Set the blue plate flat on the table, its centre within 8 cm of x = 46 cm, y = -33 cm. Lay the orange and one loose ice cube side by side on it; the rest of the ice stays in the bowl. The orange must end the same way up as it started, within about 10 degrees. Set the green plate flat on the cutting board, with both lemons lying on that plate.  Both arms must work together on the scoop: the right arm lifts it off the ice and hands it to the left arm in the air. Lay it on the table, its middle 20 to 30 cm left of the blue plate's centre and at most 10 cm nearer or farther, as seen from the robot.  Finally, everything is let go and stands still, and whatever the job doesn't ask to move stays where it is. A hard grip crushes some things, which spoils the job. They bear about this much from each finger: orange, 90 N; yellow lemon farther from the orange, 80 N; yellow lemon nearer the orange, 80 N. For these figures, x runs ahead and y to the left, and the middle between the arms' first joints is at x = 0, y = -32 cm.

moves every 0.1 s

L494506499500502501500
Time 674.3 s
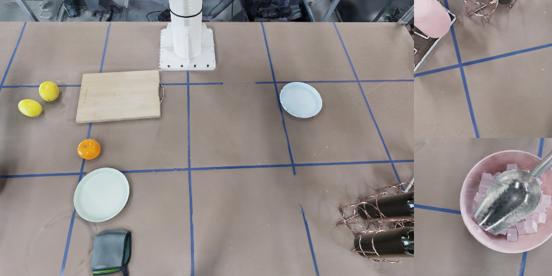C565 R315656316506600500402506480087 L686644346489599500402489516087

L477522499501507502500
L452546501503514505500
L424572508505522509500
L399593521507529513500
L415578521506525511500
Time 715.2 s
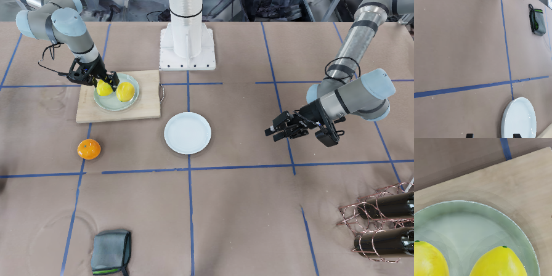C565 R405698393500600500402500521073 L559667327433573488426433504045

hold
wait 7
R499481498
R499461497
R499449483500504500507
R499443470500508500507
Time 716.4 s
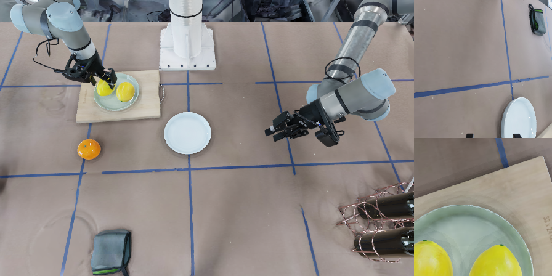C565 R404691391500600500402500522072 L559667327433573488426433504045

R498445456500512500515
R499449445500514500515
R499462455500511499510
R500474468500508499508
R501485482500505499500
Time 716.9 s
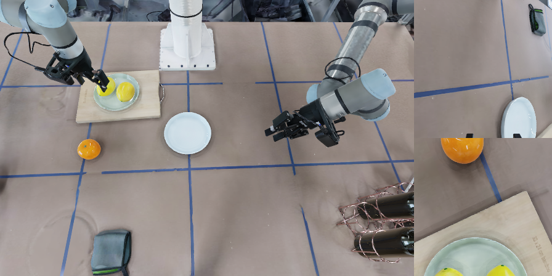C565 R404678378500600500405500533087 L559667327433573488426433504045

R501492491
R502495496
R501497499
R501498500
R502498500
R502499500
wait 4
R501504492
R501514469500502501500
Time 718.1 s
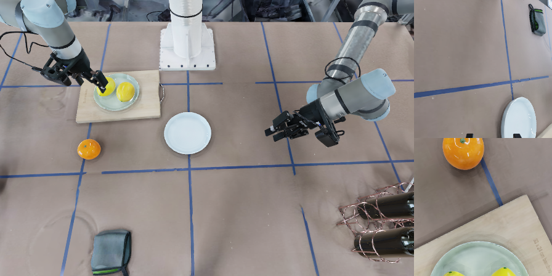C565 R404677376500600500406500535087 L559667327433573488426433504045

R499527437500505501500
R497535403500508501500
R494536380500510500500
R495527400500508500500
R493519402500508500500
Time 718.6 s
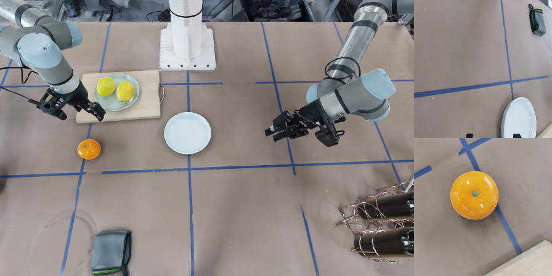C565 R403686350499600500409499542087 L559667327433573488426433504045

R493511422500506500500
R494506444500504500500
R496503464
R498501481
R499501490
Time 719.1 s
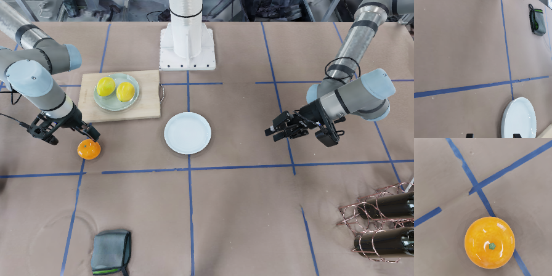C565 R402688335499600500411499545087 L559667327433573488426433504045

R499500496
R499500498
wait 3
R499506498
R498512496
R497517494
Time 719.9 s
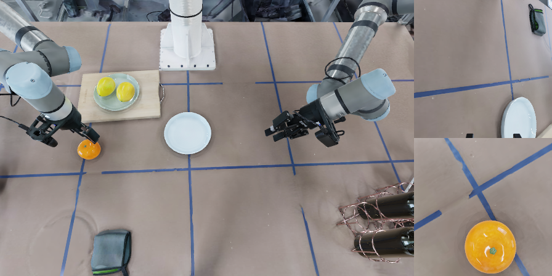C565 R401689333500600500411499545087 L559667327433573488426433504045

R497520493
R497522493
R498523493
R498519495
R498519495
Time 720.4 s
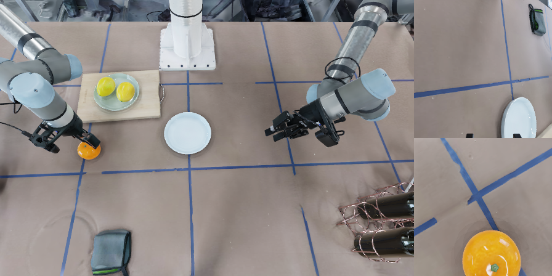C565 R400695331500600500411499545087 L559667327433573488426433504045

R498520495
R498521494
R498523494499500499500
R498523493
R498524493
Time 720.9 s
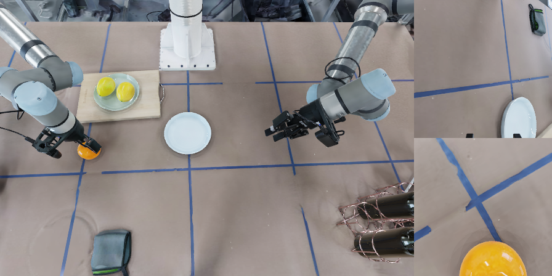C565 R399701329500600500411500545087 L559667327433573488426433504045

R498519495
R499513497
R500508499
R501505500500500500460
R501503500500500500460
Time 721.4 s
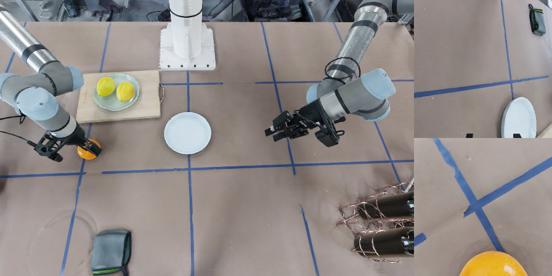C565 R399705328500600499411501545087 L559667327433573488426433504045

R501502501500500500460
hold
R501501501500500500460
R501501501500500500460
R501501501500500500460
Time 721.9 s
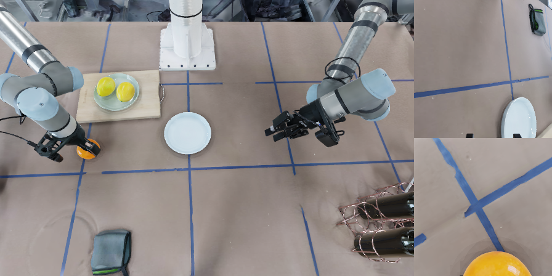C565 R399705327501600499411501545068 L559667327433573488426433504045

R501501501500500500460
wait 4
R502478501
R503456501
R519442504501497500490
R533435505500494500490
R549438509500492500490
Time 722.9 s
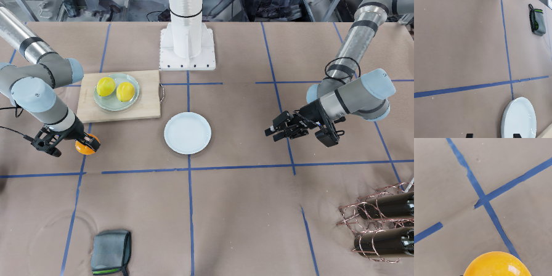C565 R403694329500600500410500544068 L559667327433573488426433504045

R562441511500490500490
R569444512500489500490
R574447514500488500490
R557460511500491500490
R539472508500493500490
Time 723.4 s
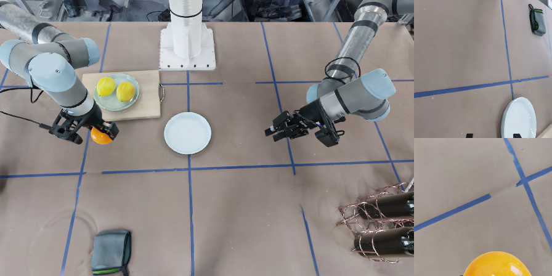C565 R422679332500600500406500534068 L559667327433573488426433504045

R522483505500496500490
R511491502
R505495501
R502497500
R501498500
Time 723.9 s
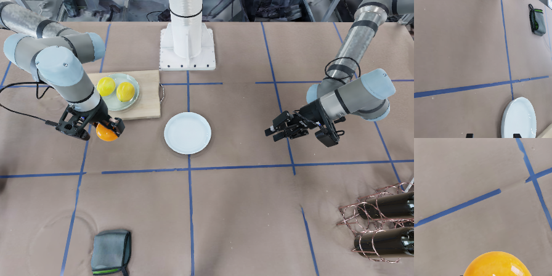C565 R427676333500600500405500531068 L559667327433573488426433504045

R501498500
R501498499
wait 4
R508504499
R531515498500498501490
R566530499500497501490
R606545505500495501490
R594539506500496501490
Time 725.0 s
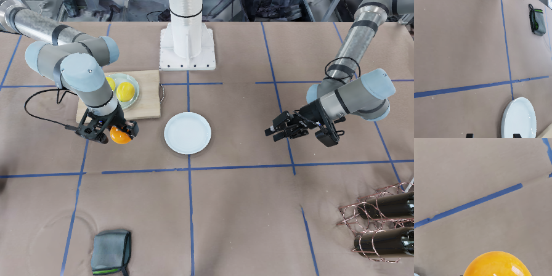C565 R440681333500600500404500529068 L559667327433573488426433504045

R619544515500495501490
R635544526500494500490
R611535524500495500490
R620533533500495500490
R612527537500495500490
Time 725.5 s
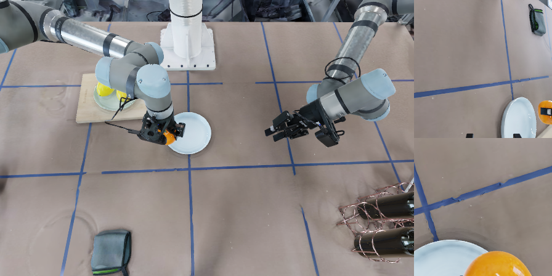C565 R475693339499600500403499524068 L559667327433573488426433504045

R596521535500496500490
R569514527
R543509518
R523505510
R511503506
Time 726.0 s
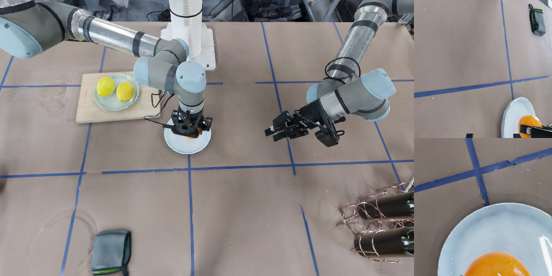C565 R495697346499600500402499521068 L559667327433573488426433504045

R505502503
R502502502
R501501501
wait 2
R501507502
R501512504
R501518506501500499490
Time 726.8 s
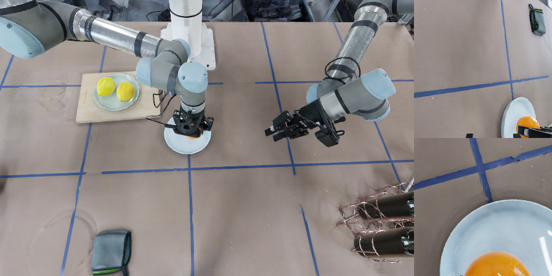C565 R496698347499600500402500521068 L559667327433573488426433504045

R501521507
R501520506
R499516505
R498512503
R498507502500500500519
